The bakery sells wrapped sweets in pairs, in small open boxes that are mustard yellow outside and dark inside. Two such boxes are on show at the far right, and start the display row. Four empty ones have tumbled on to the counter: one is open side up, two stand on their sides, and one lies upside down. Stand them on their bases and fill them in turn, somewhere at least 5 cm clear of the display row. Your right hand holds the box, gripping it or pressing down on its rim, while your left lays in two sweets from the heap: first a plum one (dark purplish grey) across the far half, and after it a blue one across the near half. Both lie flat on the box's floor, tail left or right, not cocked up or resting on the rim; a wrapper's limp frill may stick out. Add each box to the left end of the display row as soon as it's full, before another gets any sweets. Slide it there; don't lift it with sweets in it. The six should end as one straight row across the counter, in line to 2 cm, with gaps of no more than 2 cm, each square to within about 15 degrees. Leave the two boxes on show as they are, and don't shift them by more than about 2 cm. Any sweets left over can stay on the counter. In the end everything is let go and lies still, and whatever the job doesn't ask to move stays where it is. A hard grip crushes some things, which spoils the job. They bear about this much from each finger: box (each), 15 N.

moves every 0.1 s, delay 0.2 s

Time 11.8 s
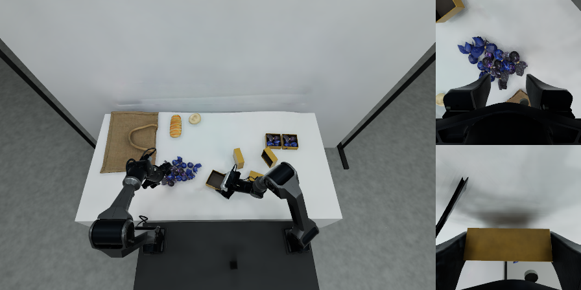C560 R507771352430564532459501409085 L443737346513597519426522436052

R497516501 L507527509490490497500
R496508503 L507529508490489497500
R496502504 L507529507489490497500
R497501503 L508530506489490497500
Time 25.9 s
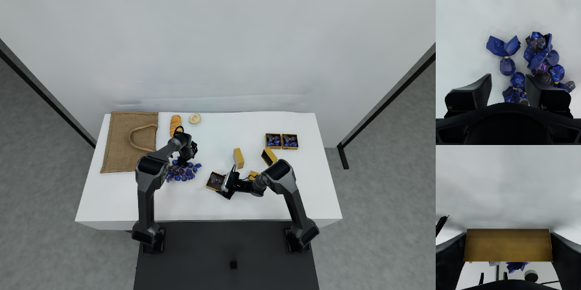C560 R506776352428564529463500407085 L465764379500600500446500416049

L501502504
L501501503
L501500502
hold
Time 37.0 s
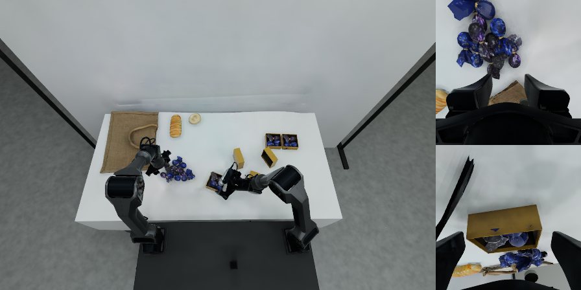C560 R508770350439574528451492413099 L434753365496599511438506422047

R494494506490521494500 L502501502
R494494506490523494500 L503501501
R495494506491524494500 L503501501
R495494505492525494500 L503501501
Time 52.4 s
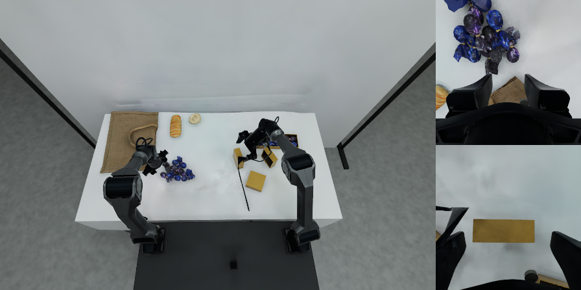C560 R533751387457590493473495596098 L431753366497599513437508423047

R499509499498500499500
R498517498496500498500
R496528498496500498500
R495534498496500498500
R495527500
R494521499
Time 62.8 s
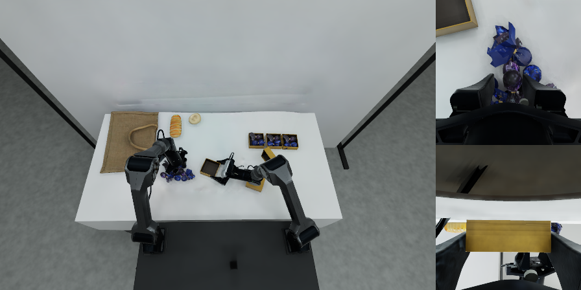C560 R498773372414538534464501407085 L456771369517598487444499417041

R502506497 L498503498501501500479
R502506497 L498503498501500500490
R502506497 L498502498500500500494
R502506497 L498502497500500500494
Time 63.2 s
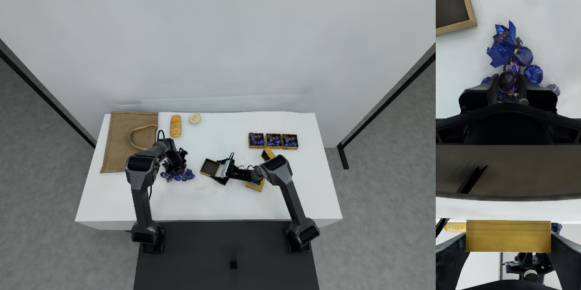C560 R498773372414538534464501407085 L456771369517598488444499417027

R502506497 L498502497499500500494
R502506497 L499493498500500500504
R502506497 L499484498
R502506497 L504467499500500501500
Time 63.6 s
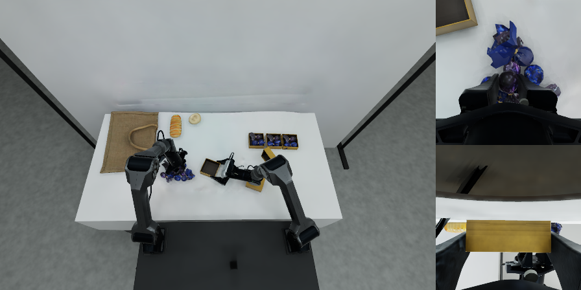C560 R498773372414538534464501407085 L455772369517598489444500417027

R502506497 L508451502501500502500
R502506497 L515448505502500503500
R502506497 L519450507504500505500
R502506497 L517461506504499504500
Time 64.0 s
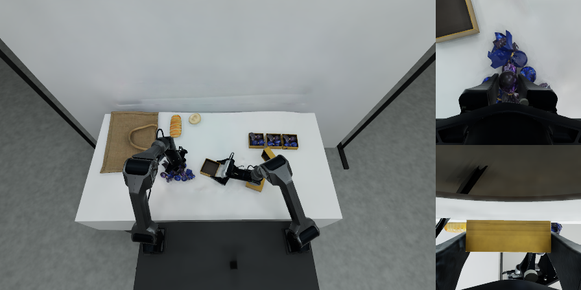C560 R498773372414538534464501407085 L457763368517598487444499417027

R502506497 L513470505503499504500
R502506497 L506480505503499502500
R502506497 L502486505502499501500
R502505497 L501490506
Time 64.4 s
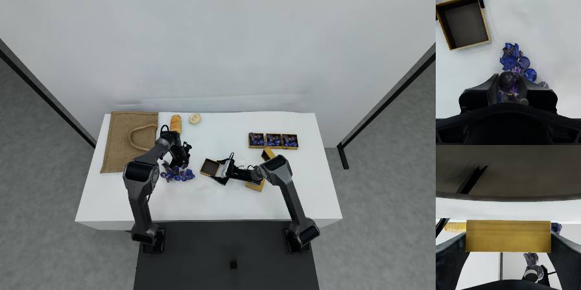C560 R498773372414538534464501407085 L462753369513599489444498417027

R502506497 L500491506
R502506497 L501491506
R502506497 L501491506
R502506497 L500493504
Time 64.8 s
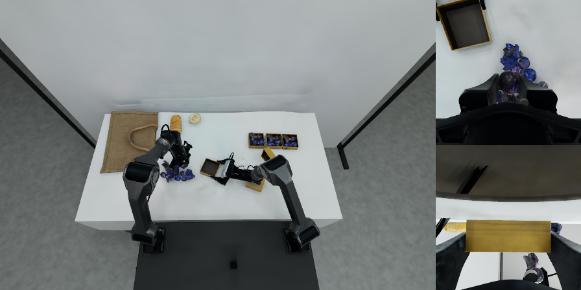C560 R498773372414538534464502407085 L463752369513599489444498417027

R502506497 L500495503
R502506497 L500497501
R502506497
R502506497
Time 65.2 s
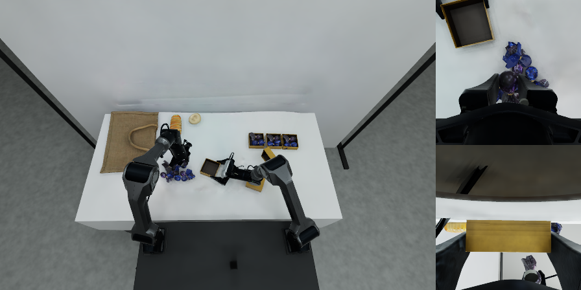C560 R498773372414538534464502407085 L462750370513599491444499417027

R502506497
R502506497
R502506497 L509503502
R502506497 L517507504501499500500
R502506497 L529512506501498499500
R502506497 L536518507500497499500
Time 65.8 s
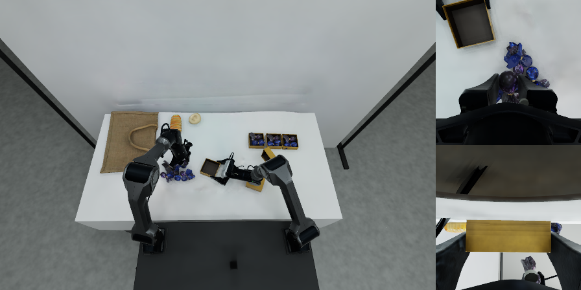C560 R498773372414538534464502407085 L464750370512599492444500417027

R502506497 L536519507500497499500
R502506497 L538519507500496498500
R502506497 L540519507500496498500
R502506497 L540518506500496498500
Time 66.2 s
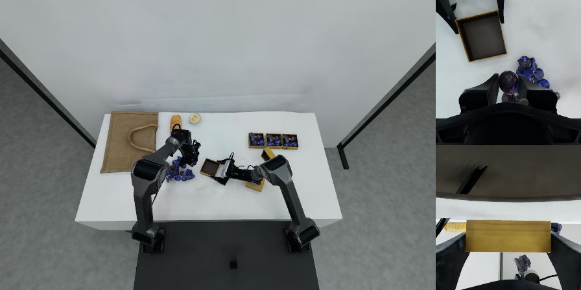C560 R498773372414538534464502407085 L474754372512599492445500416027

R502506497 L540520505500496498500
R502505497 L540522505500496497500
R502505497 L537521505500496497500
R502506497 L531528505499496498500
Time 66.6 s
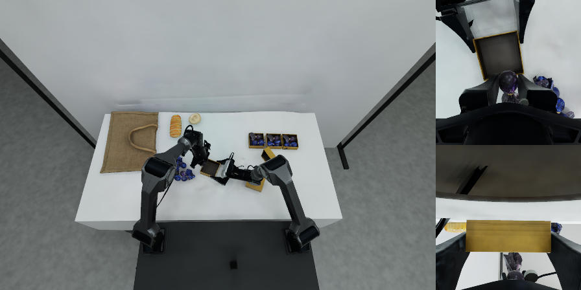C560 R498773372414538534464502407085 L485758374513599493447500415027

R502506497 L526535506499497498500
R502506497 L517537506
R502506497 L509534505
R502506497 L505526504
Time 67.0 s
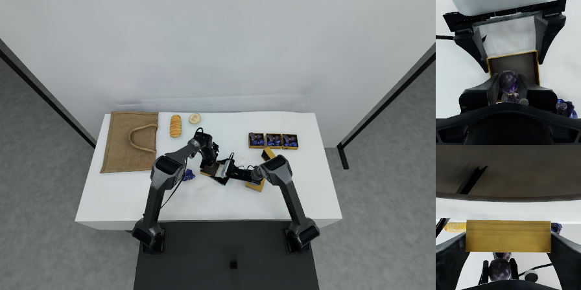C560 R498773372414538534464502407085 L496767376514599493450501414027

R502506497 L503520504
R502506497 L503513503
R502506497 L502508502
R502506497 L502506502500499499514
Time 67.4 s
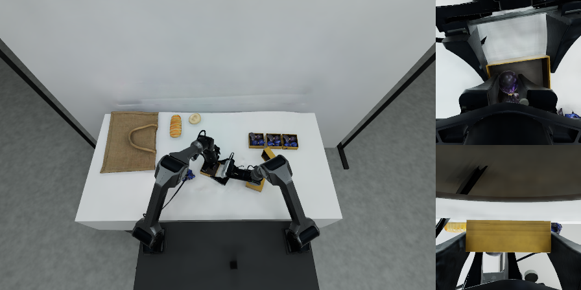C560 R498773372414538534464502407085 L497774376514599492450501413027

R502505497 L502506502501499499506
R502506497 L502506503
R502506497 L503506505
R502505497 L503505504
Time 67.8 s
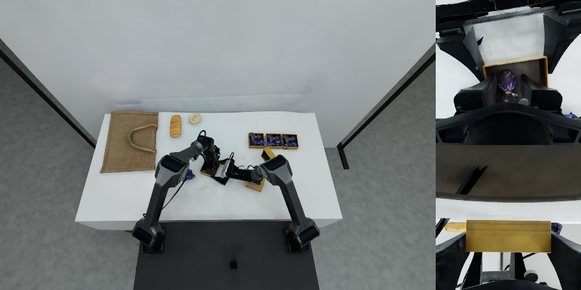C560 R498773372414538534464501407085 L497774376514599491450499413034

R502505497 L502505504
R502506497 L502505503
R502506497 L502496502
R502505497 L501487501
R502505497 L495470501
R502506497 L489453501
R502506497 L479451499
R502506497 L470457497
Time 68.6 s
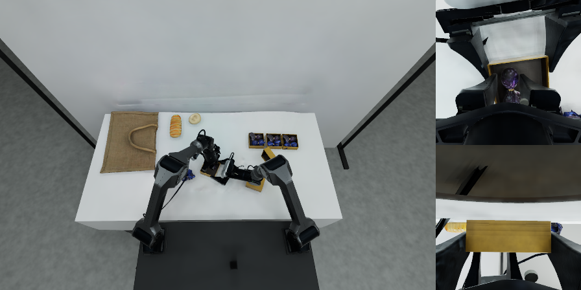C560 R498773372414538534464502407085 L498770377516599494451503413033

R502505497 L469472493497500502500
R502505497 L473483490496501503500
R502506497 L483492490496501502500
R502506497 L489497490496502502500
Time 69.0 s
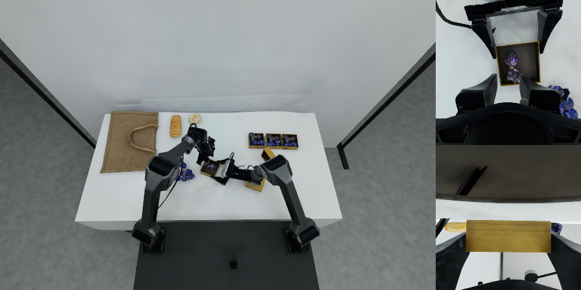C560 R498773372414538534464502407085 L492756379518598497453506412033

R502505497 L492500492497501502500
R502505497 L493500492497501502500
R502505497 L493500492497501502500
R502505497 L493500492497501502500
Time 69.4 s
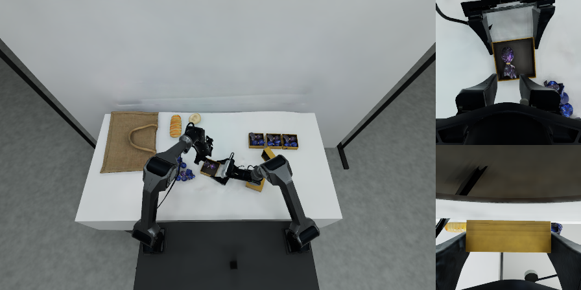C560 R498773372414538534464502407085 L490755378518598496452505412033

R502505497 L494500494
R502505497 L496500497
R502505497 L498500499
R502505497
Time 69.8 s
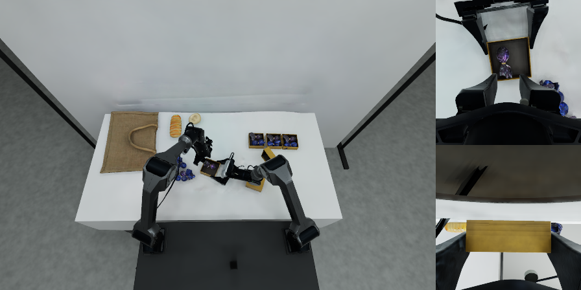C560 R498773372414538534464502407085 L489755377516598494452502412033

R502505497
R502505497
R502505497 L492502501501499501500
R502505497 L485505502501498502500
R502505497 L473509506502496504512
R502505497 L465512509503495505512
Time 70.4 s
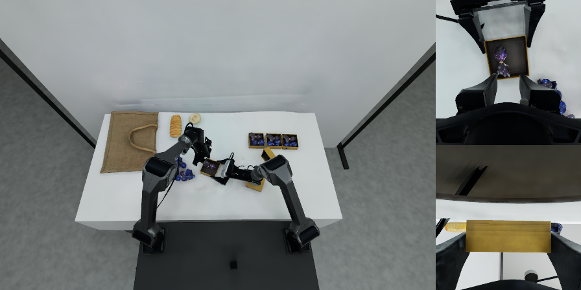C560 R498773372414538534464502407085 L488755376516599493452501412033

R502505497 L469510509504496505506
R502505497 L467510508504496505506
R502505497 L468510507504496505506
R502505497 L469510507504496505500
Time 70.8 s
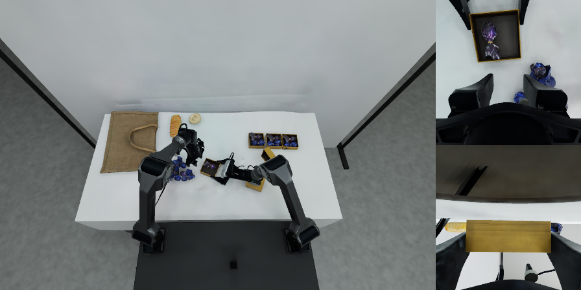C560 R498773372414538534464502407085 L477758376510599493455499411044

R502505497 L479507507503497503500
R502505497 L483505506503497502500
R502505497 L485505505503497502500
R502505497 L485505505503497502500
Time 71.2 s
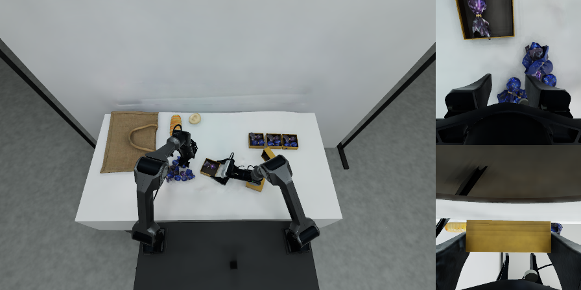C560 R498773372414538534464502407085 L466761377504600496458498409049

R502505497 L487505505502497502500
R502505497 L489503504502498502500
R502505497 L491503504502498501500
R502505497 L492503504502498501500
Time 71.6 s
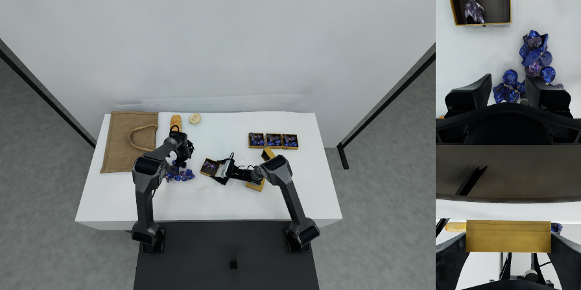C560 R498773372414538534464502407085 L461763377502600497460498409049

R502505497 L492503504502498501500
R502505497 L492503504502498501500
R502505497 L494502504502498501500
R502505497 L497501504
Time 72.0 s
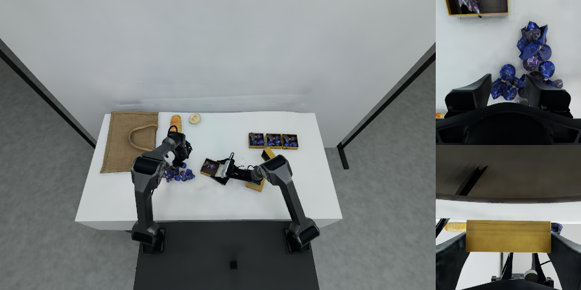C560 R498773372414538534464502407085 L458763377500600497460497408049

R502505497 L500501503
R502505497 L501501503
R502505497 L501501503
R502505497 L501500503
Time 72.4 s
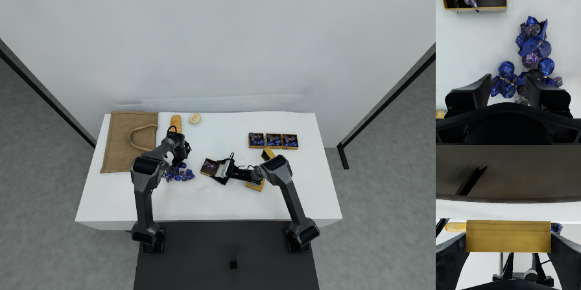C560 R498773372414538534464502407085 L457764377499600498461497408049

R502505497
R502505497
R502505497
R502505497
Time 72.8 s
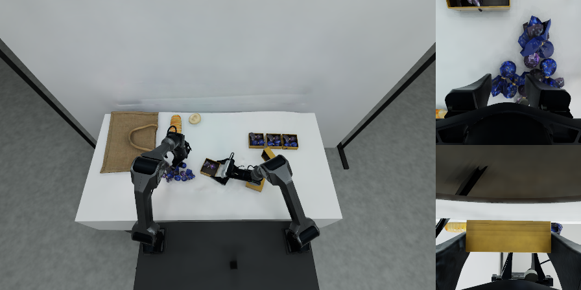C560 R498773372414538534464502407085 L457764378499600499462499408049

R502505497 L500510501500500500489
R502505497 L500520501500499500489
R502505497 L500532501500499500494
R502505497 L500541498
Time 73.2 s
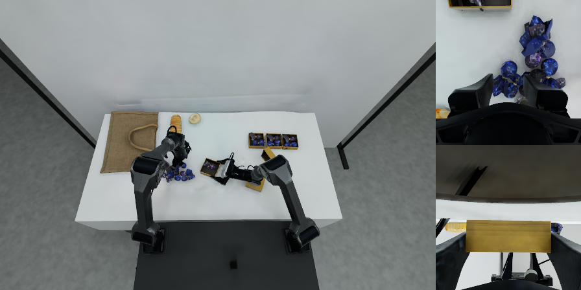C560 R498773372414538534464502407085 L457764379500600500462500408042

R502505497 L499537497
R502505497 L499529498
R502505497 L499518499
R502505497 L499510499
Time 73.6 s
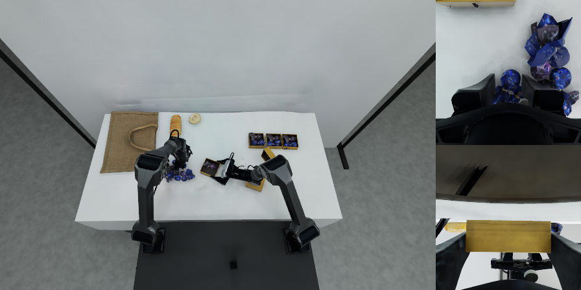C560 R498773372414538534464502407085 L458775379500600500463500407039

R502505497 L498506498499500500482
R502505497 L498505498499500500482
R502505497 L498505498499500500491
R502505497 L499505497498500500494
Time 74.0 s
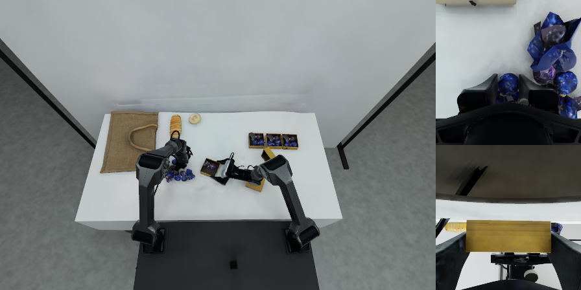C560 R498773372414538534464502407085 L458777379500600501463501407029

R502505497 L499504497498500500494
R502505497 L499504497498500500494
R502505497 L499495498499500500504
R502505497 L499486499
R502505497 L504469498499499500500
R502505497 L509452498499497499500
R502505497 L517445500500495498500
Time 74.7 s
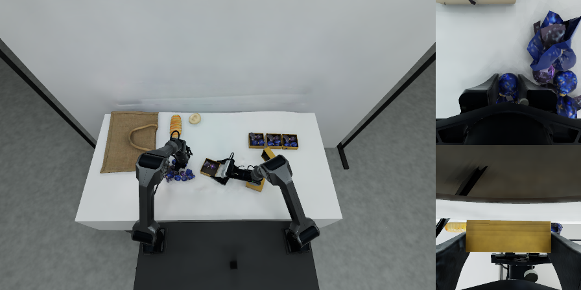C560 R498773372414538534464502407085 L457777379499600500463500407027

R502505497 L524446501501494497500
R502505497 L523458500501494497500
R502505497 L519467499501495498500
R502505497 L513478500501497498500
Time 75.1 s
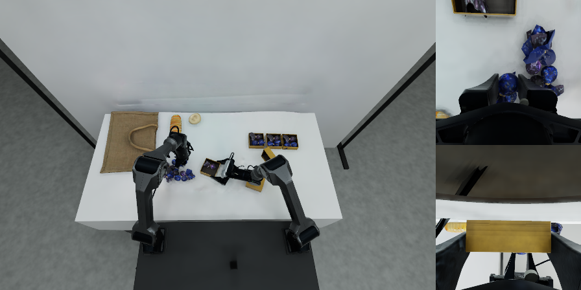C560 R498773372414538534464502407085 L461763378500600498467498406027

R502505497 L509484501
R502505497 L506487502
R502505497 L506487503
R502505497 L506487503
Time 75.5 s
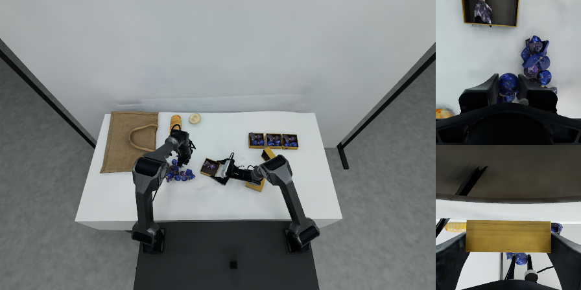C560 R498773372414538534464502407085 L463760377501600497470497405027

R502505497 L505490503
R502505497 L503494502
R502505497 L501498501
R502505497
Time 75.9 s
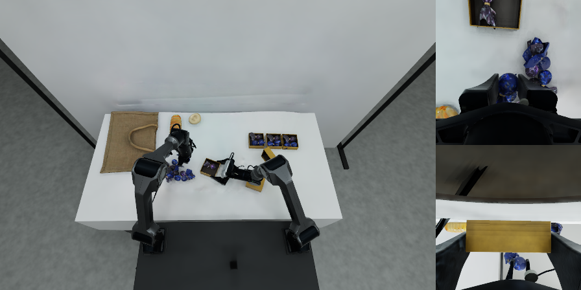C560 R498773372414538534464502407085 L464757378502600499470499405027

R502505497
R502505497
R502505497 L510502497498497497500
R502505497 L519505495497495495500
R502505497 L531508491495491492500
R502505497 L538513488493489490500
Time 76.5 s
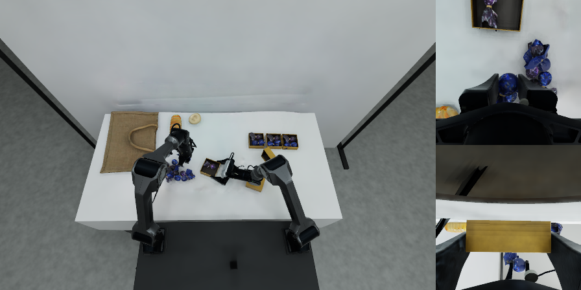C560 R498773372414538534464502407085 L466756378504600498472500404027

R502505497 L537515488492489490500
R502505497 L538515488492489490500
R502505497 L540514489492488489500
R502505497 L538513490493489490500
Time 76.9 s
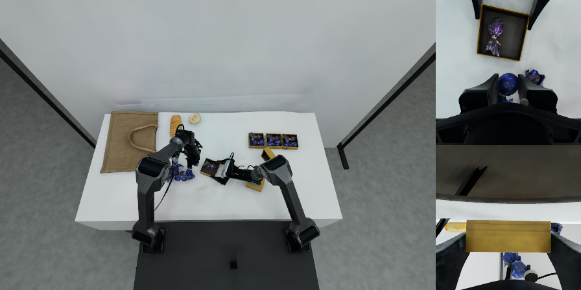C560 R498773372414538534464502407085 L476758375513599494481496402027

R502505497 L537519491493489490500
R502505497 L535525492494489491500
R502505497 L529525493495490493500
R502505497 L518530496496493496500
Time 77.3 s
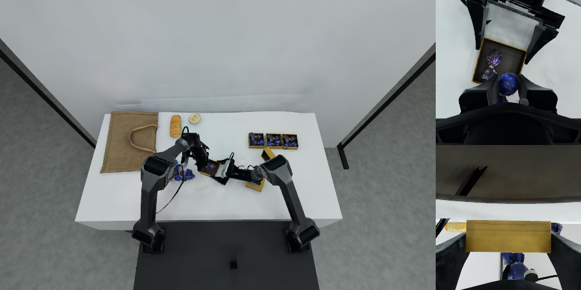C560 R498773372414538534464502407085 L490762371527595488493489401027

R502505497 L507535497497496498500
R502505497 L501534497
R502505497 L498529498
R502505497 L497519497
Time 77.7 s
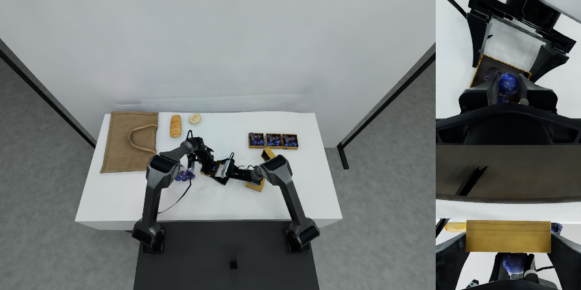C560 R498773372414538534464502407085 L497769370533593487501486401027

R502505497 L496513497
R502505497 L495513496499500501514
R502505497 L495513496499500501506
R502505497 L495512495
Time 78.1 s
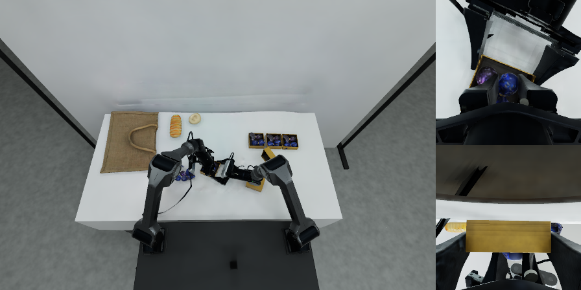C560 R498773372414538534464502407085 L497773370534593487501486401029

R502505497 L496510497
R502505497 L496508498
R502505497 L497505498
R502505497 L498502499
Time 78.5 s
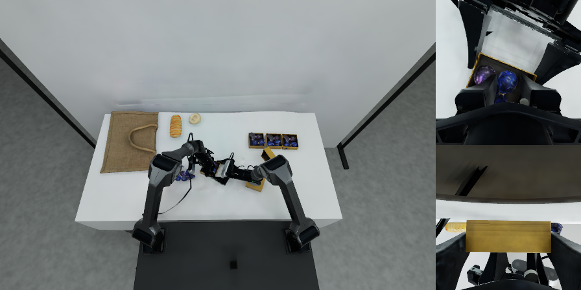C560 R498773372414538534464502407085 L497775370534593487501486401033

R502505497 L500492500
R501505498 L501483501
R501505498 L496467501501503501500
R502505497 L491451501502506502500
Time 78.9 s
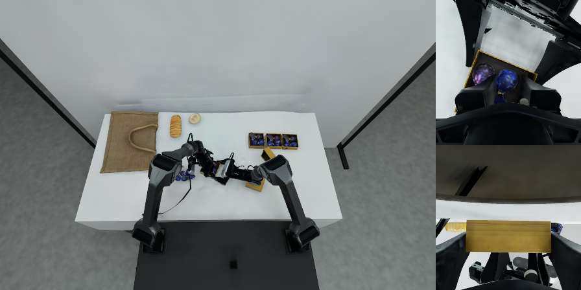C560 R498773372414538534464502407085 L496775370533593487501486401033

R502505497 L481448503505512503500
R502505497 L473451504506515504500
R502505497 L470459503507516505500
R502505497 L471465502506516506500
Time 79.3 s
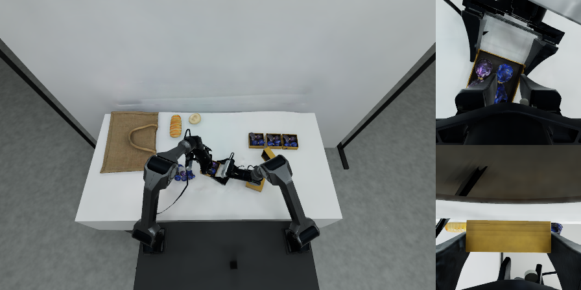C560 R498773372414538534464502407085 L493763369531594486494487401033

R502505497 L477473502505512505500
R501505498 L482478501504510504500
R501505497 L490485502503506502500
R502505497 L495489503502503501500
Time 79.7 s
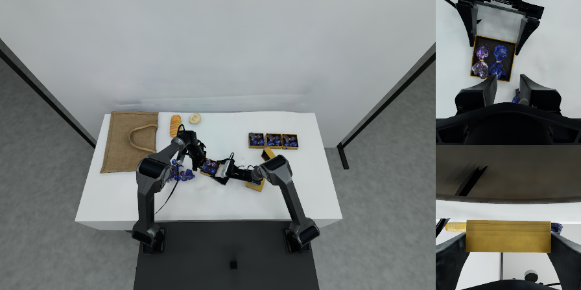C560 R498773372414538534464502407085 L484754369524596486480491402033

R502505497 L498492503
R501505497 L498492503
R502505497 L498492503
R502505497 L499492503
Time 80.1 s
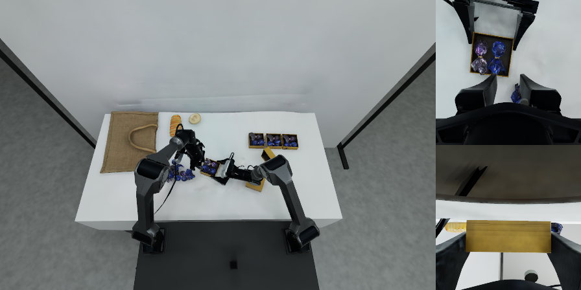C560 R498773372414538534464502407085 L483753369523596486477491403033

R502505497 L499493503
R501505497 L500495502
R502505497 L500498501
R502505497
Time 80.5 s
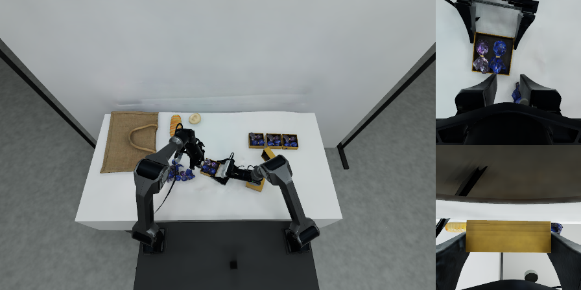C560 R498773372414538534464502407085 L483751370522597487476492403033

R501505497
R501505497
R502505497498500499515 L489498500503503502505
R502505497498500499515 L477497501505505503505
R499498499499500501508 L465496499506508505513
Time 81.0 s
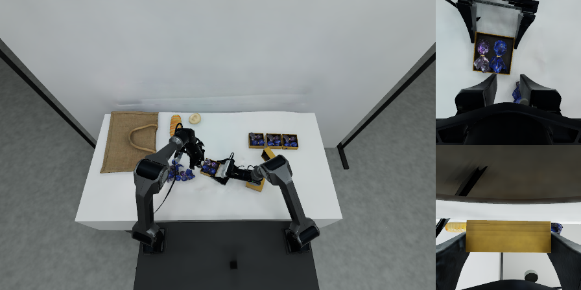C560 R499774372415540534464501407088 L482751370522597487476493403034

R496490501502499503500 L457497499507509506510
R496490501502499503500 L454498498508510507505
R496490501502499503500 L468500498506508505500
R499484500502499503500 L469500497505508505500
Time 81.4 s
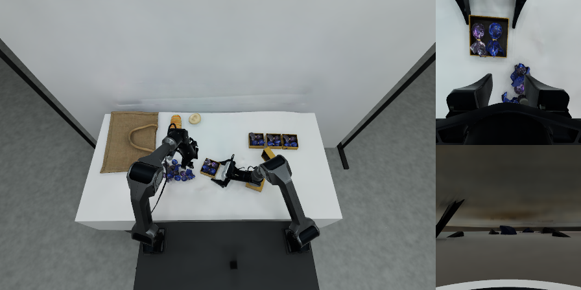C560 R500778371416544533463500407099 L471748369517598492468498405047

R503478500502499503500 L466499497506509505500
R505473500 L459497497507510506500
R504475504502501503500 L468499498506508505500
R500479505499503500500 L468499498506508505500
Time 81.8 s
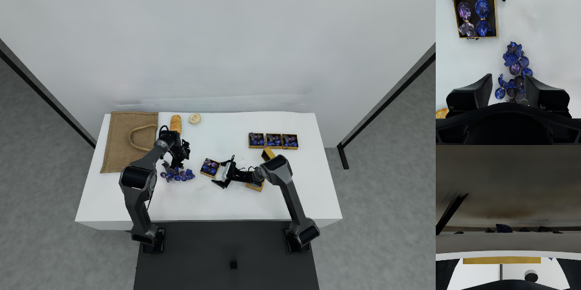C560 R501776369416544532465500406099 L460746368510599497459501409047

R498482505495505497500 L465498498506509505500
R497483505492507494500 L458497498507511506500
R496486504494505496500 L468499499506508504500
R495489504494506495500 L468499498506508505500
